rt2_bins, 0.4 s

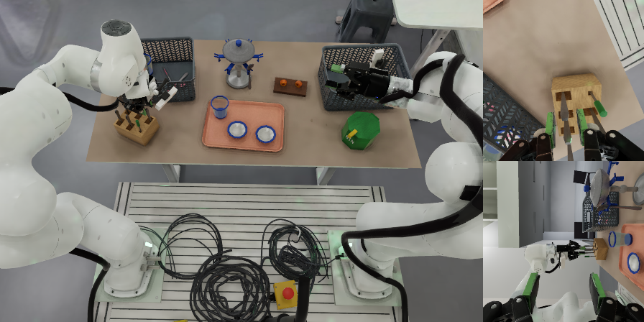R 458 -245 269, 30 95 0, 0 0 -100, 59. L 416 346 148, 3 6 -100, -89 46 0, 27. Camera -226 25 1047, 45 0 -89, 1 -100 1

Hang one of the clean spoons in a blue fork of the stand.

0 128 128 128 128 128 128 68 128 128 115 128 127 127 255
